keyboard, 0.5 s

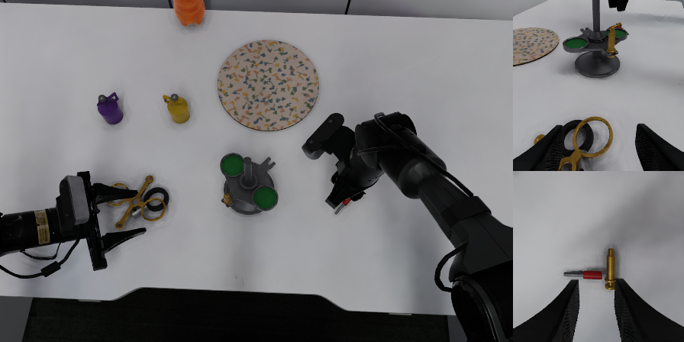R 160 799 242, -3 100 3, 67 0 74, 27. L -208 804 188, 87 42 26, 27 2 -96, 60. Camera 872, 0 95 31, 100 0 0

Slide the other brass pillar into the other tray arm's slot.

R> d2 f9 w7
